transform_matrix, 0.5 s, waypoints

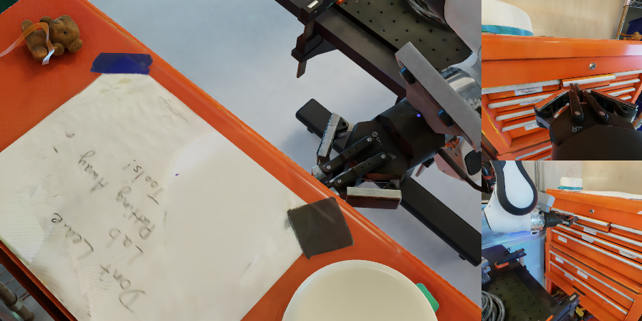R 611 126 214, 98 -18 -8, -19 -98 0, 9. Camera 871 305 874, -31 -35 -88, -75 67 0
matrix: 0.081 -0.185 0.979 0.611 -0.015 -0.983 -0.185 0.126 0.997 0.000 -0.083 0.214; gripper: 0.009

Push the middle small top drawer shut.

matrix: 0.081 -0.179 0.980 0.627 -0.012 -0.984 -0.179 0.128 0.997 0.002 -0.082 0.214
